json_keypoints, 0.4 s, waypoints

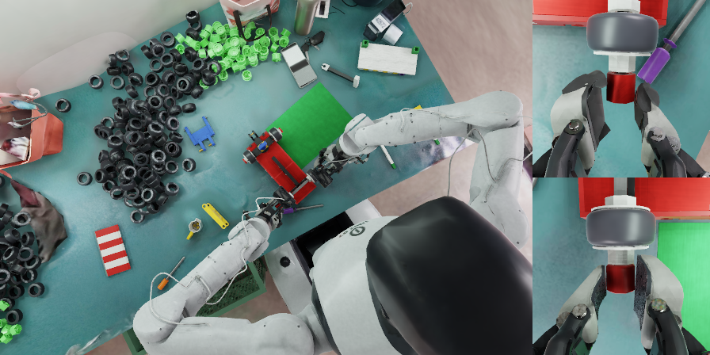R 279 -76 69, -13 51 -85, 97 23 -1, 23. L 230 126 69, 12 -48 -87, -96 -27 1, 22. Camera 296 130 1265, 4 -2 -100, -48 -88 0
{"right": {"points": [294.6, -137.4, 170.7, 257.8, -80.8, 69.3, 299.6, -70.7, 68.9]}, "left": {"points": [215.4, 183.8, 173.7, 210.1, 120.6, 69.7, 250.4, 132.0, 69.2]}}

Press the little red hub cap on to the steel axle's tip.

{"right": {"points": [294.9, -132.9, 173.5, 269.3, -73.4, 72.0, 288.7, -68.6, 71.9]}, "left": {"points": [217.2, 178.2, 175.5, 222.8, 117.6, 71.6, 242.0, 123.0, 71.4]}}
